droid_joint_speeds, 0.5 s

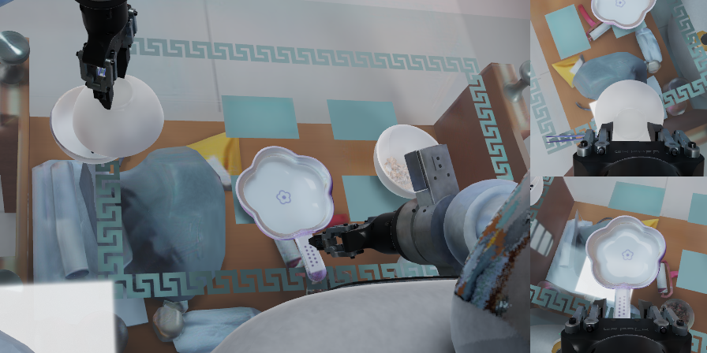R joints -54 28 -7 138 110 -41 66, 303 -160 86, 33 18 -93, 25 -96 -10, 45. L joints -22 -51 58 -88 -5 26 80, 486 118 147, -6 -15 -99, -93 37 0, 48. Camera -1 193 878, 42 -30 -85, -13 -95 27

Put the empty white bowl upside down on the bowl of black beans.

[0.37, 0.14, -0.39, -0.06, 0.27, 0.12, 0.45, 0.57, -0.22, -0.05, 0.33, -0.05, -0.03, 0.03, -0.11, 0.97]
